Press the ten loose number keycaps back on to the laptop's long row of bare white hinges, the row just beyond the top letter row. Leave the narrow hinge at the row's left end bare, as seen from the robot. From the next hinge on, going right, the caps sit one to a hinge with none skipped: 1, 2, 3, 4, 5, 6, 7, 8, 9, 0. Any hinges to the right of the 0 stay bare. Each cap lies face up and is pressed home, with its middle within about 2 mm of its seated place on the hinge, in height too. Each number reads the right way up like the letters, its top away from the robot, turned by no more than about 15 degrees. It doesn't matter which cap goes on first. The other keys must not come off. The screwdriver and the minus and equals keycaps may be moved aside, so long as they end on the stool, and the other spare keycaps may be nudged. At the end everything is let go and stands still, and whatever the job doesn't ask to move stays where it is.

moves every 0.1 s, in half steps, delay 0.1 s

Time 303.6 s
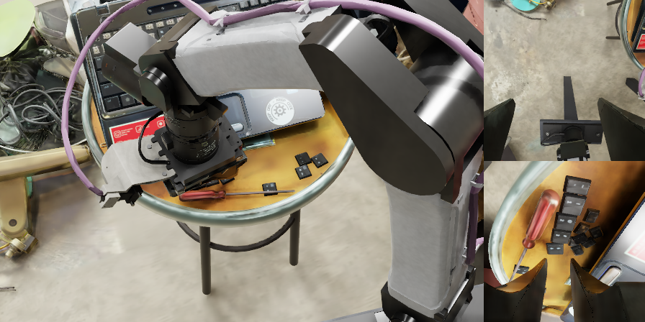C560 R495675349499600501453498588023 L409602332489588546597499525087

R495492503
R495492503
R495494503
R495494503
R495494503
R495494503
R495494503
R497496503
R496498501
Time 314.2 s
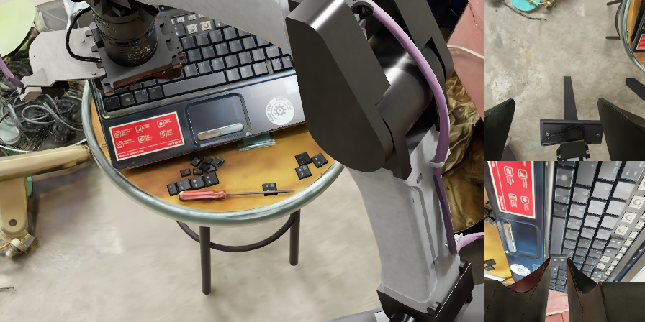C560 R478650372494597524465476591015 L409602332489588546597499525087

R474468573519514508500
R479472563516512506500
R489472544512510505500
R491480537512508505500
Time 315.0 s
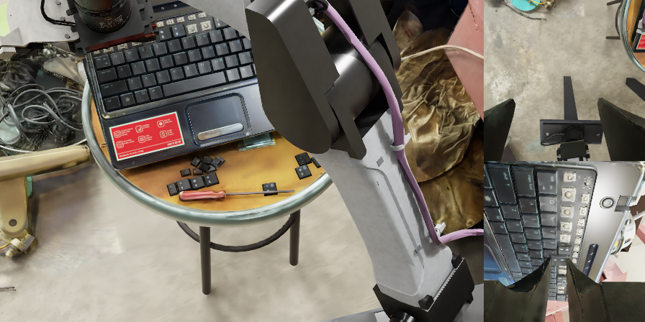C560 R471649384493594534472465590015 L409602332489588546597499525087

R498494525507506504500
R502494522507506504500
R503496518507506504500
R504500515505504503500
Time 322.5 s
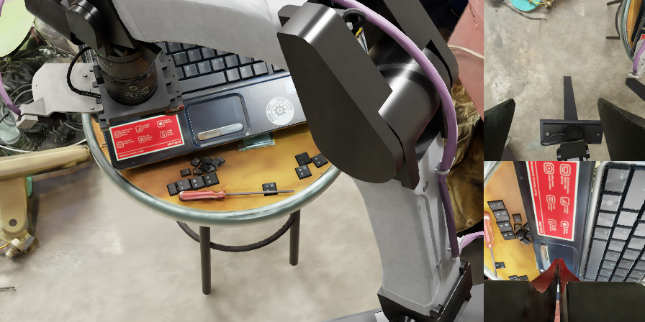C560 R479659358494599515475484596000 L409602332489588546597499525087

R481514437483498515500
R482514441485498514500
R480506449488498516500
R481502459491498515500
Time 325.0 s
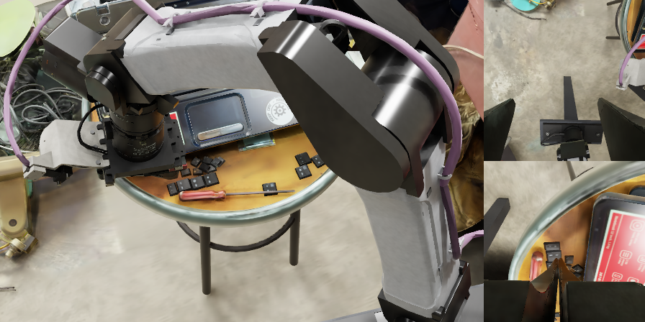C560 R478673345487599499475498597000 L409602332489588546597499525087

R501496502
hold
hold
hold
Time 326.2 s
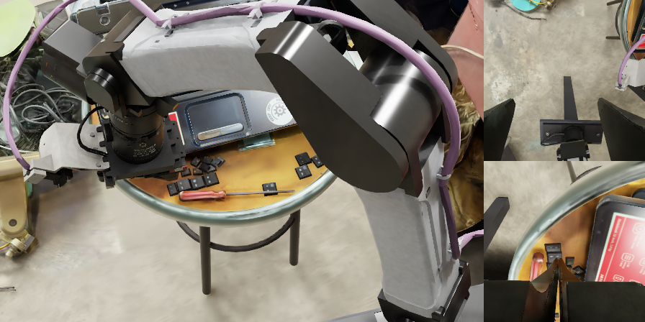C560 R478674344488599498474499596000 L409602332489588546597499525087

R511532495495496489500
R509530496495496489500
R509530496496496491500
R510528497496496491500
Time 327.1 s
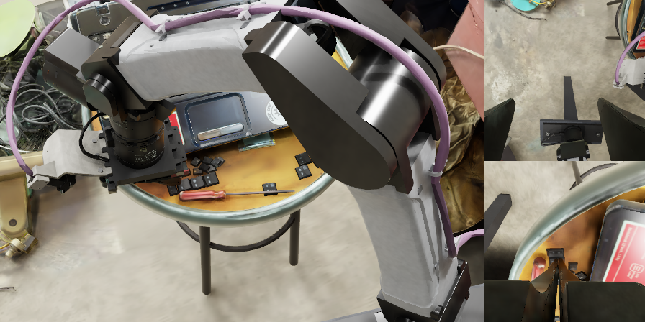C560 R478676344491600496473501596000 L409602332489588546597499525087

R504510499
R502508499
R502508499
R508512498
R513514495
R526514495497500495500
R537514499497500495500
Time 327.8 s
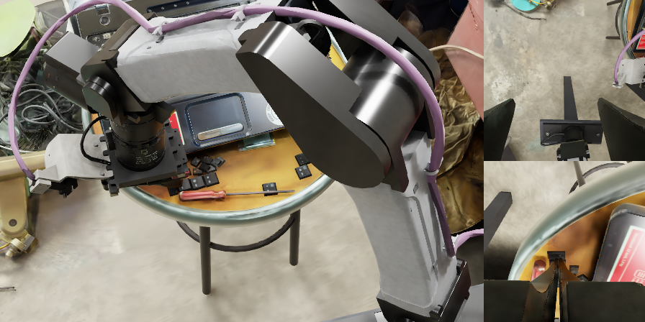C560 R479677344492600496472502596000 L409602332489588546597499525087

R545514499497500495500
R551514499496500493500
R556514500496502493500
R554514502497502495500
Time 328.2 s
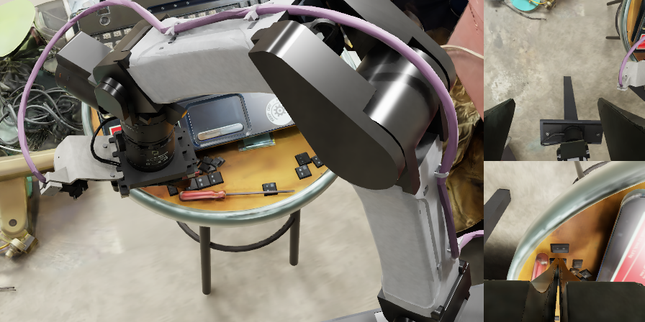C560 R483677344492600496470501595000 L409602332489588546597499525087

R554512502497502495500
R554512502495502495500
R554512502497502495500
R552512503497502495500
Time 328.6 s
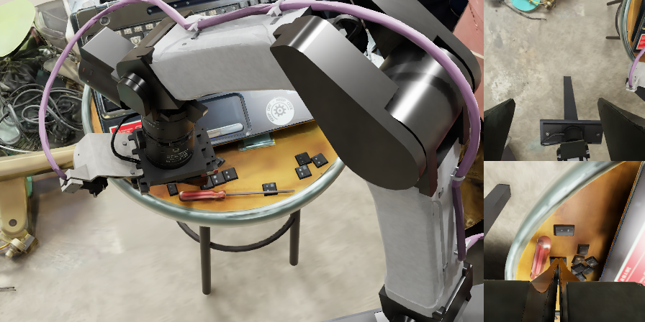C560 R488677345492600496470501595000 L409602332489588546597499525087

R552512503497502495500
R552512503497502495500
R552512501497502495500
R548510500497502495500
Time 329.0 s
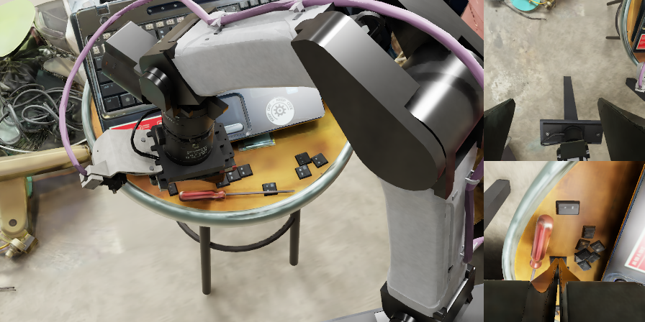C560 R493677346492600496470502595000 L409602332489588546597499525087

R543510499497502495500
R535510499497502495500
R532510498
R535510499
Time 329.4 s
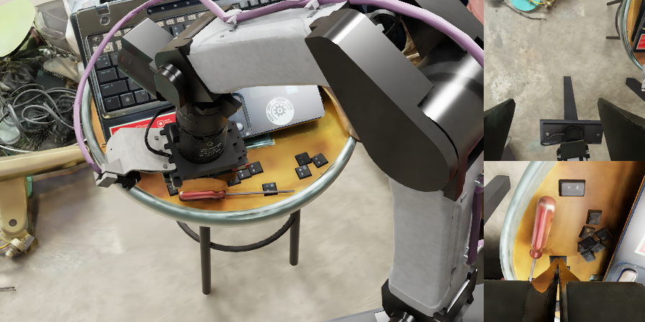C560 R496677346492600495470502595000 L409602332489588546597499525087

R539510498
R537510499497504497500
R530510496
R524510496
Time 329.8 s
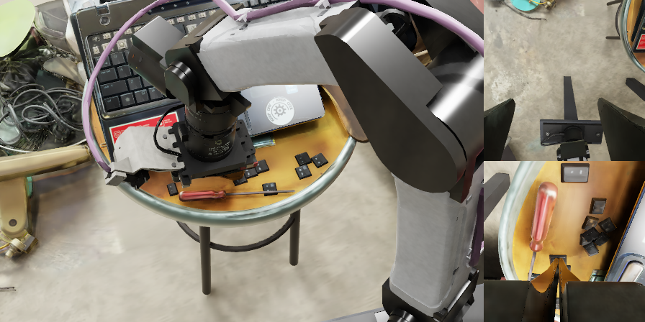C560 R499677347492600496470502595000 L409602332489588546597499525087

R522510496497502497500
R521510494497502497500
R521510494497502495500
R519510495497504495500
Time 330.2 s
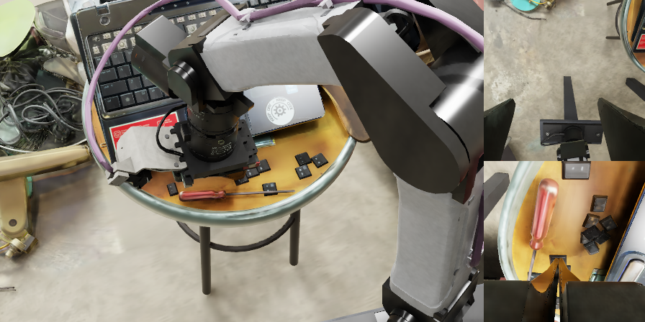C560 R499677347491600496470502595000 L409602332489588546597499525087

R520510497497504495500
R520510497497504495500
R510502499499502498500
R499494502502500501500
R497484505505500503500
R496476507506500507500
R494472510508500506500
R494472510508500508500
R492476510511504495500
R490480509512506484500
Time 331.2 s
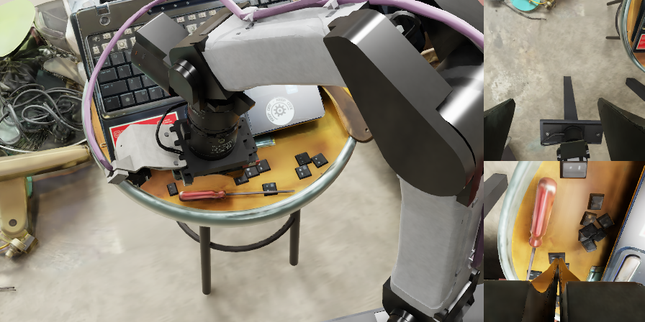C560 R499676347491600497469500595000 L409602332489588546597499525087

R487482512513506486531
R488488518511508493531
R496488518509508496523
R496488516508508498500
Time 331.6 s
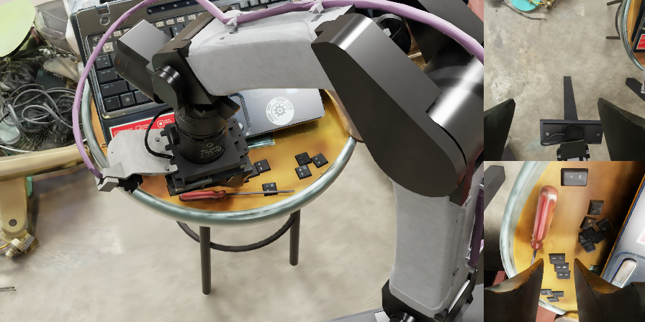C560 R498675347496600500469499595031 L409602332489588546597499525087

R493488514506506500500
R491488513504506501500
R492490510
R497494505
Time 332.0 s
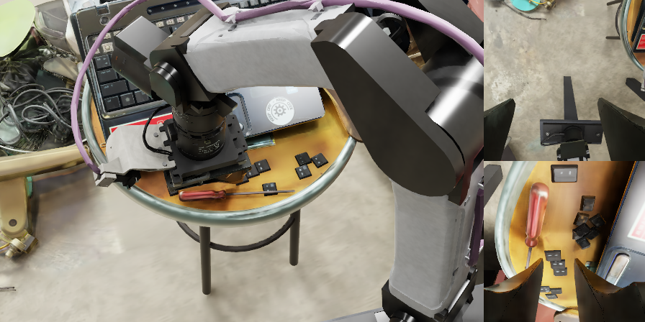C560 R497674348497600502471497596031 L409602332489588546597499525087

hold
hold
hold
hold
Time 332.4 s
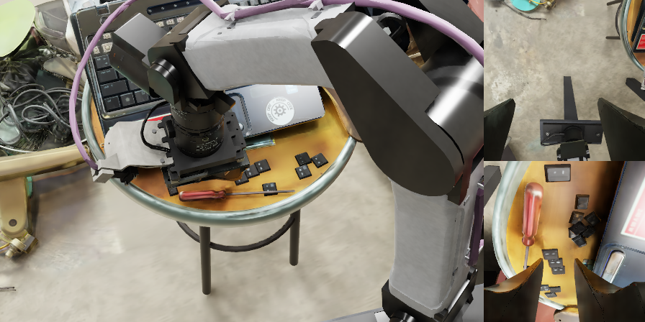C560 R497674348497600502472497596031 L409602332489588546597499525087

R501508498497498497500
R503516497497498495500
R505520495497498495500
R503514497
R505512495497500497500
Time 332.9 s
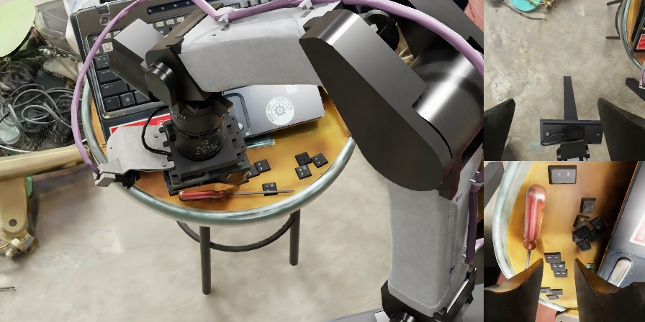C560 R498676348499600500472499596031 L409602332489588546597499525087

R507516494495500495500
R506520492494498493500
R505516495
R501510498
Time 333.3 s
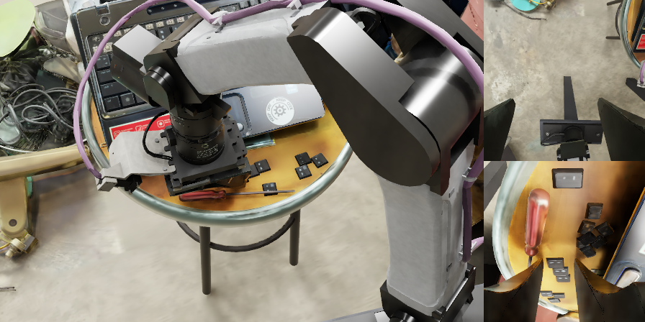C560 R498678347502600499472502596031 L409602332489588546597499525087

R503510497
R503510497
R505510497
R505510495497500497493
R505510495497500497493
R505510495497500497490
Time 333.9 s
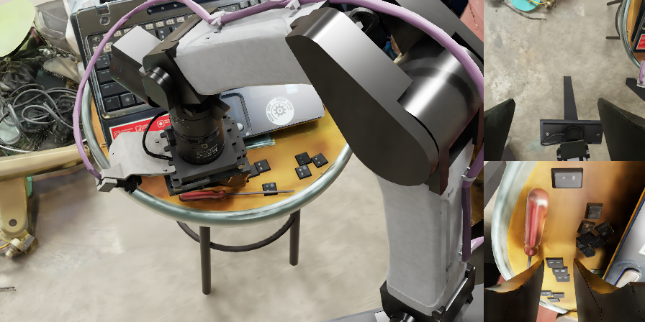C560 R498678348502600499472501596025 L409602332489588546597499525087

R504510493495500497494
R506510492496500499487
R504510491496500499490
R505510488494500500494
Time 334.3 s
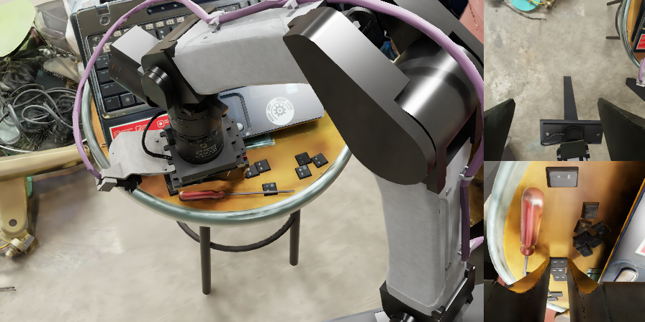C560 R498678348503600500472501596016 L409602332489588546597499525087

R505510488494500500495
R505510488494500500495
R505510488494500500495
R505510488494500500504
R505510488
R505510488
R505510488
R501502496498500501500
R499494502502500501500
R495482505505500505500
R492472508506500509500
R479434516513500509500
R467398523517500510500
R438374547527502516500
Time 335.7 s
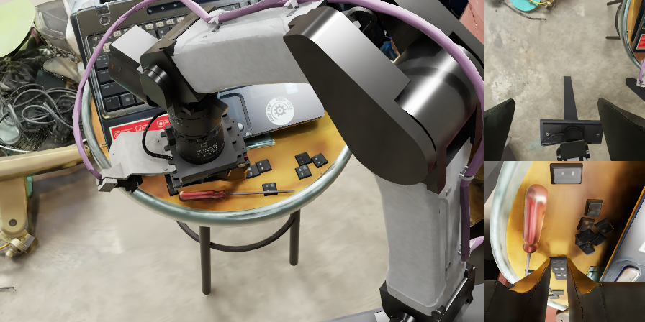C560 R498674347505600499471503596015 L409602332489588546597499525087

R419370569534502520500
R415382578533504516500
R419398579532504510500
R427424575527506507500
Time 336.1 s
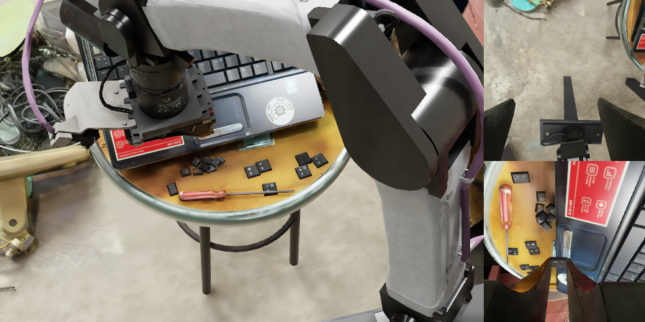C560 R486659357497599511471489595015 L409602332489588546597499525087

R437440566524506504500
R445446560522504505500
R443446560522504507500
R440448561522504507500
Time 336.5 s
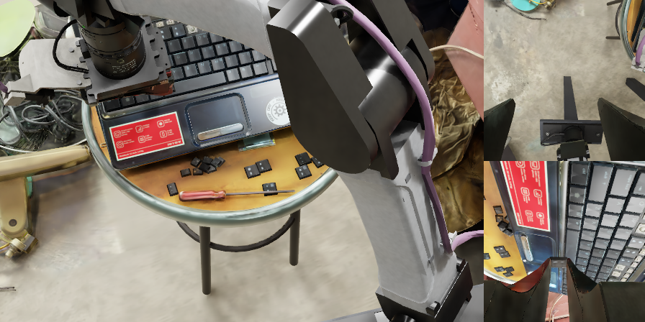C560 R475652366496598520473480594015 L409602332489588546597499525087

R443452558522504507500
R443462558522504505500
R446466555520504505500
R452472552520504505500
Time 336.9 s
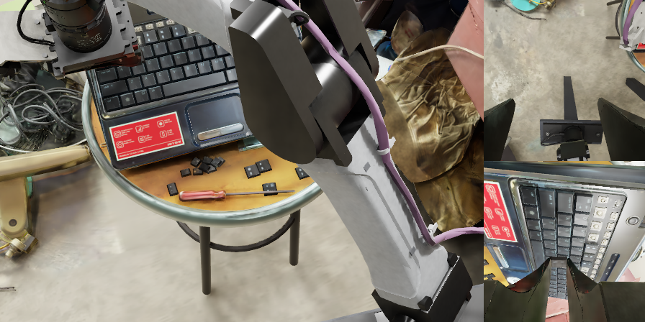C560 R466649375495596527474473592015 L409602332489588546597499525087

R462474543518504504500
R471480532516504504500
R476486527514504505500
R483490521514502505500
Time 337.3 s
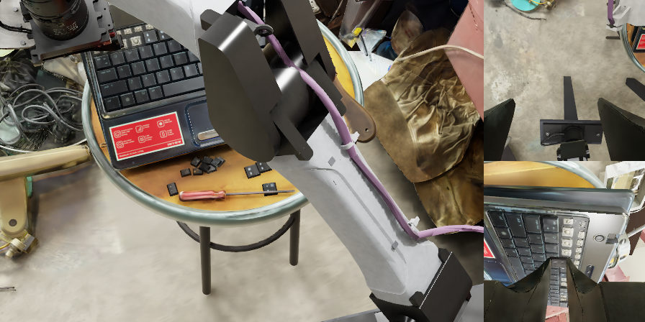C560 R460650381495595532474468591015 L409602332489588546597499525087

R482488519514502505500
R484486517512502505500
R489490513509502504500
R489490513509502504500
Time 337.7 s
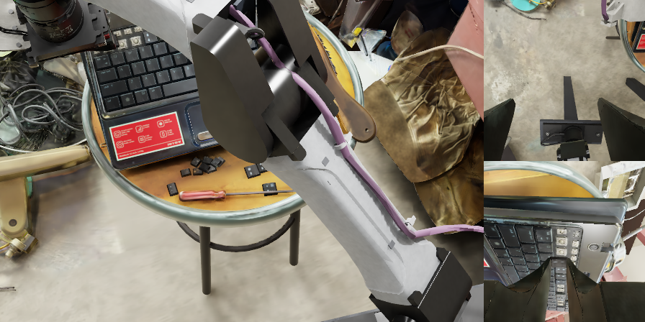C560 R458651382494594534474466590015 L409602332489588546597499525087

R493488512510502506500
R494492510509502504500
R500492506507502502500
R503486503506502500500
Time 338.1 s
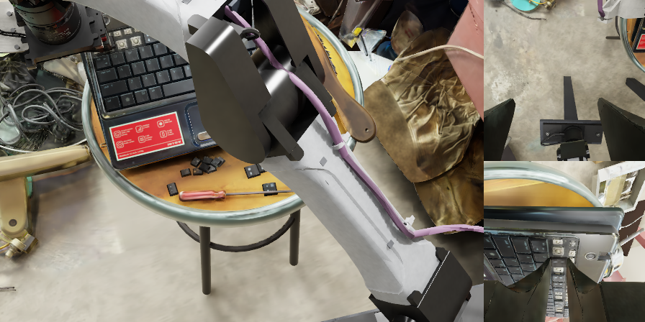C560 R456653383493593535475464590015 L409602332489588546597499525087

R501482504507502502500
R501482504507502502500
R503482503507502502500
R503480505507502502500
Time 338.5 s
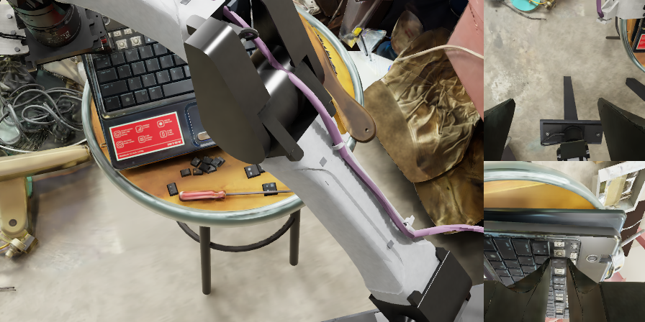C560 R456654383493593535475464590015 L409602332489588546597499525087

R503478503505502503500
R503476503
R503476503
R503476503
R503478503
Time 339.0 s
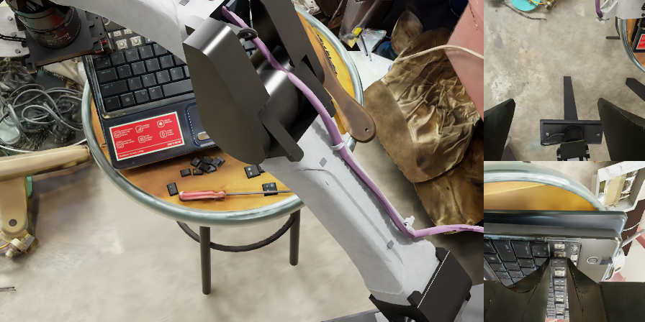C560 R456654383493593536475463590015 L409602332489588546597499525087

R503484503
R501496502
R500504500
R499506498
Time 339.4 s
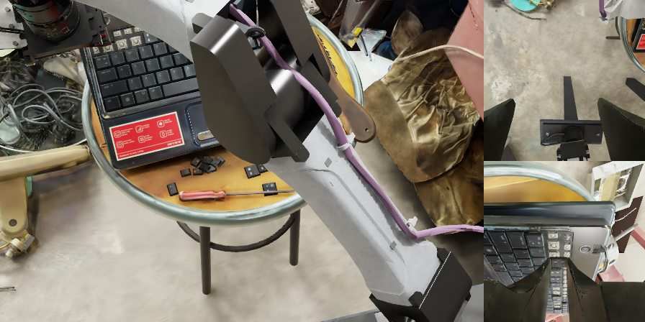C560 R456651384492592538476461589015 L409602332489588546597499525087

R498506499
R499506498
R499506498
R498506499
R499506498
R498504499
R499504498
R498504499
R498504499
hold
R500512500499500496500
R501522502
R499528502497500495500
R501534502496500493500
R498536501497500495500
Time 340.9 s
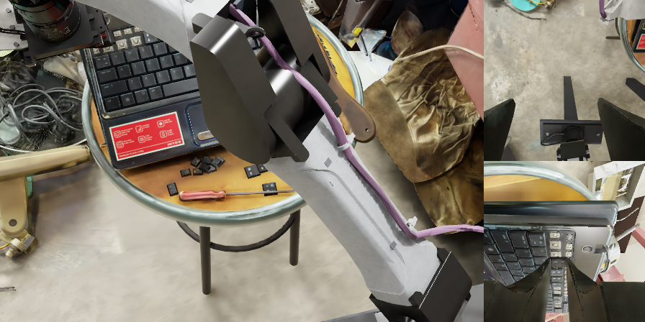C560 R457651383493592537475462589015 L409602332489588546597499525087

R497528503
R497522503
R496522501
R499532502497500495500
R501540504497502495500
R501546504497502495500
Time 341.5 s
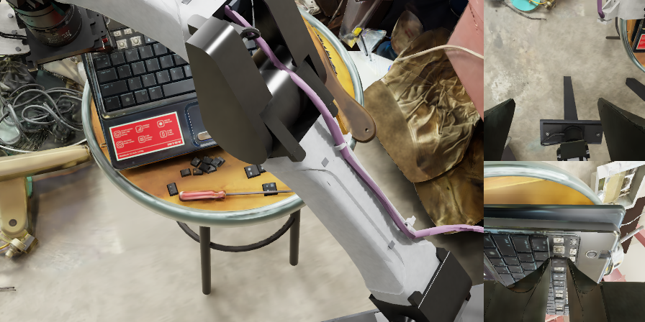C560 R457653383494593536475463590015 L409602332489588546597499525087

R503546505496502493500
R509550504496502493500
R511552503494502491500
R513554501494502491500
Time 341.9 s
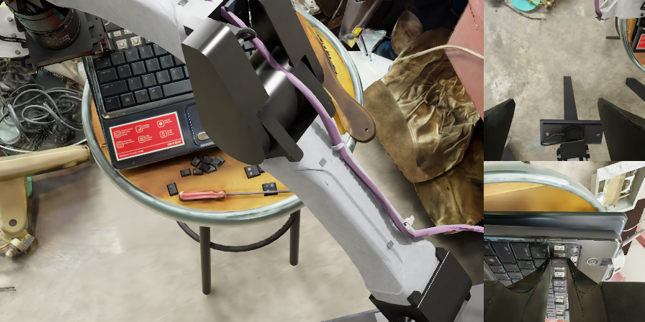C560 R456655384494593537475463589015 L409602332489588546597499525087

R515554500493502489500
R516552500493502489500
R516550500493502489500
R516550498493502489500
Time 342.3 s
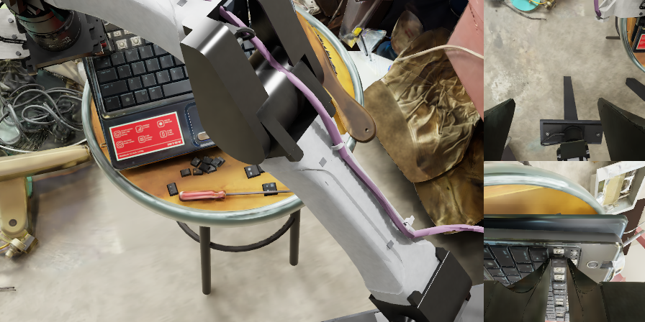C560 R456656384494593537475462589015 L409602332489588546597499525087

R516550498493502489500
R516550498491502490500
R516550498491502490500
R516550500493502489500
R516550500493502489500
R516548498493502489500
R516548498493500489500
R516548498491500490500
R508524500497500495517
R500500500500500500517
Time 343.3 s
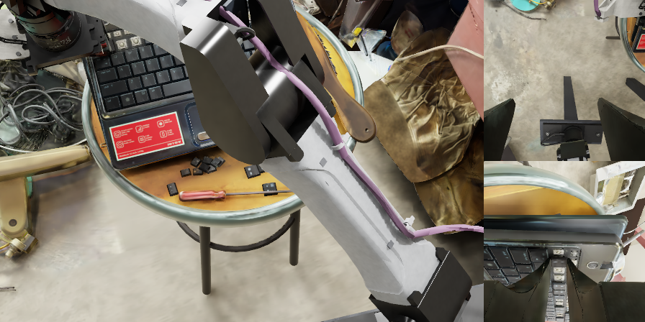C560 R456656384494592538475462589017 L409602332489588546597499525087

R501502498498500499512
R500508492
R500494492496498501500
R500482492499498504500
R500456492503498510500
R500430492505498513500
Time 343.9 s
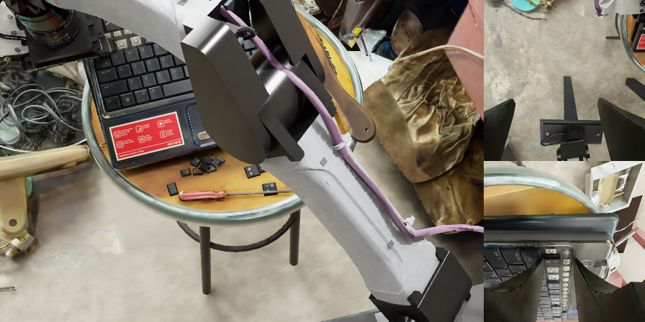C560 R455655386493591540476459588030 L409602332489588546597499525087

R523430469499498511500
R541434452496496507500
R545444445493496506500
R548462446491496506500
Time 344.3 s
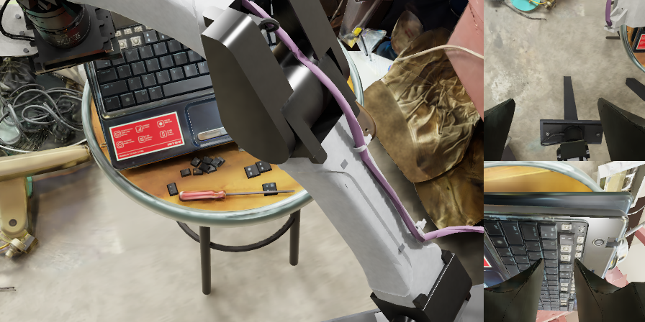C560 R461650380493593536475463590030 L409602332489588546597499525087

R552482445491496504500
R550490448491496504500
R553490451491496504500
R556492452491496504500
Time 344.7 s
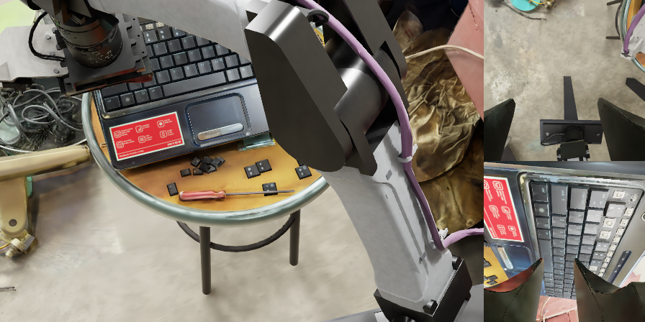C560 R471651370495596529473471592030 L409602332489588546597499525087

R555492457491496504500
R553498459491494504500
R553504459491492504500
R551506460491492504500
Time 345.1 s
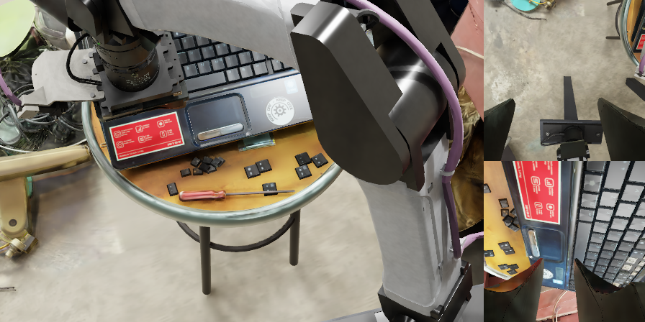C560 R481654362497598521473479594030 L409602332489588546597499525087

R551510460491492504500
R550516462491492504500
R549518465491492504500
R545526467490492503500
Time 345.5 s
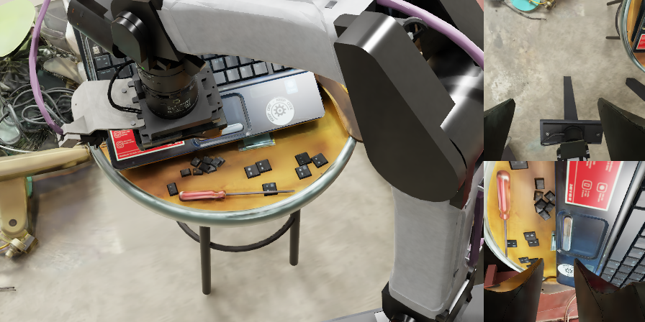C560 R493659353498599512471488595030 L409602332489588546597499525087

R542532470490492503500
R537532474491492504500
R525520483495492505500
R511518493495492505500
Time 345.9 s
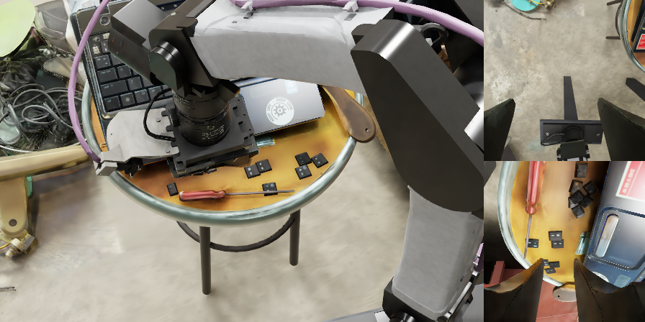C560 R501667348500600505470495595030 L409602332489588546597499525087

R502518501498492507500
R501520502497492505500
R502522501497494503500
R501516502496494501500
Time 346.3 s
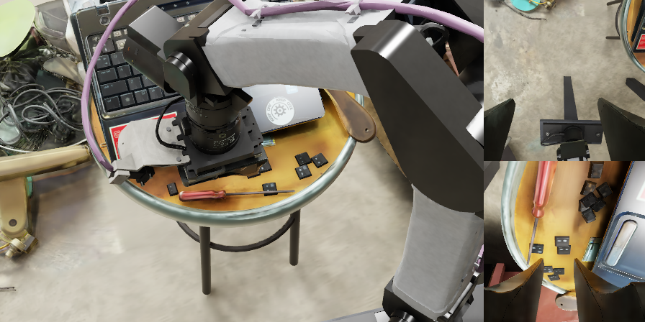C560 R502669348499600504469496595030 L409602332489588546597499525087

R499516504
R496518507
R495518512
R495516512
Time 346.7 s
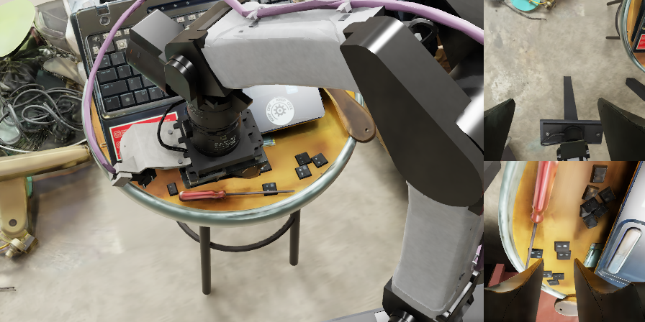C560 R502672348499600502468497595030 L409602332489588546597499525087

R495510512
R493508514
R493506512
R490502511503496503500
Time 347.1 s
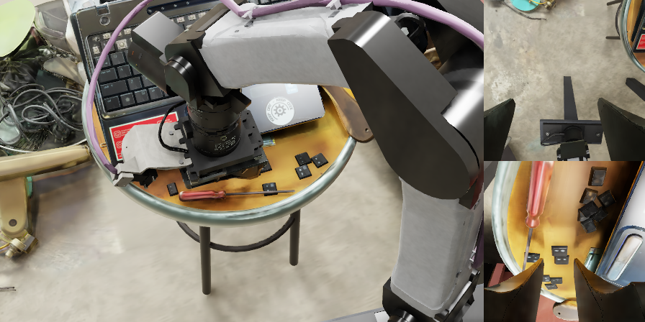C560 R502674349500600502468498595030 L409602332489588546597499525087

R490498511503496503500
R492498508503496503500
R492498508503496503500
R492498508
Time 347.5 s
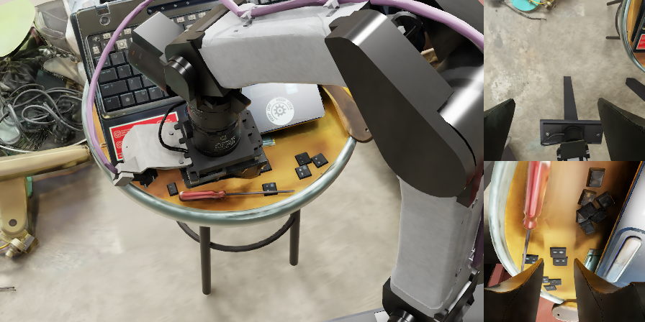C560 R502674349499600502468498595030 L409602332489588546597499525087

R493498506
R495498505
R497498505
R497498503
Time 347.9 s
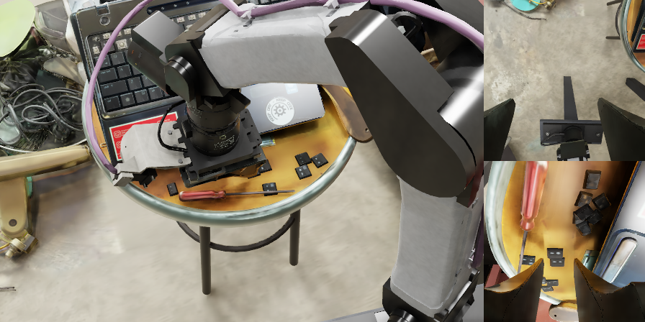C560 R502674350499600503467497594030 L409602332489588546597499525087

R497498503
R497498503
hold
hold
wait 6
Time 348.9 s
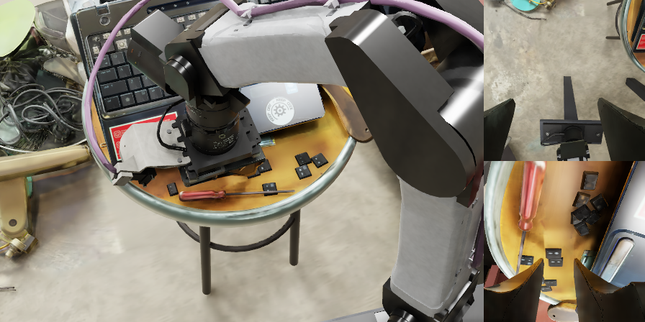C560 R501674350498600503467497594030 L409602332489588546597499525087

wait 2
R503508497497500497500
R505514495495500495500
R507518494495500495500
R507514494
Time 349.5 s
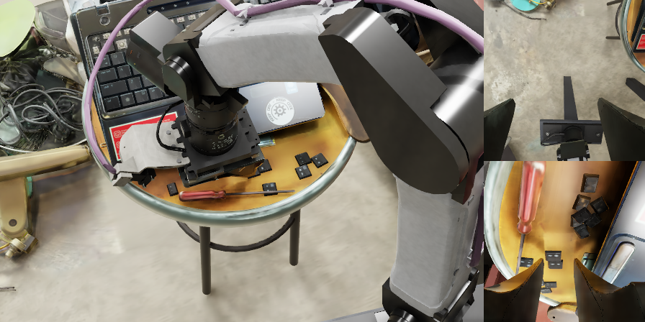C560 R501675350499600502467498594030 L409602332489588546597499525087

R507512494495500497500
R508516492495500495500
R510518491494500493500
R508512492497500495500
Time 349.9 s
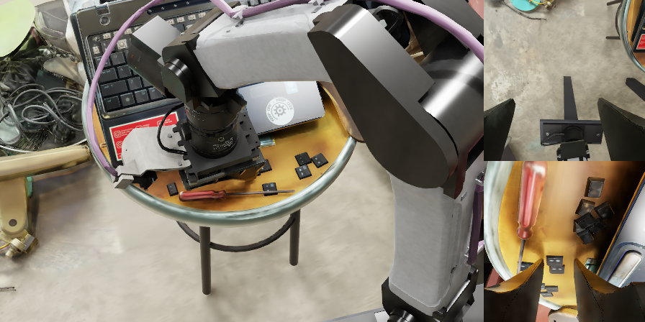C560 R502677350501600500467500594030 L409602332489588546597499525087

R507508494
R505506495
R507506494
R505506495497498497494
R507506494497500497494
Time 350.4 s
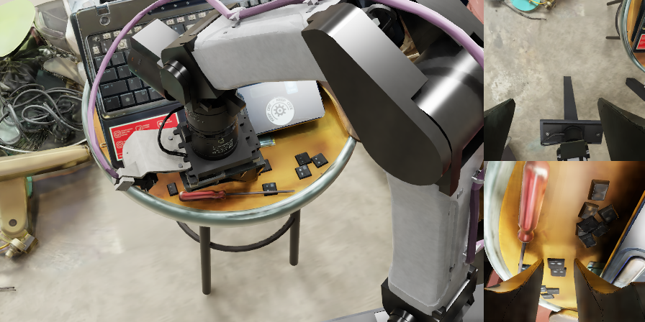C560 R502678350501600499467501594030 L409602332489588546597499525087

R507506494497500497491
R506506492497500497494
R506506492497500497486
R506506492497500497489
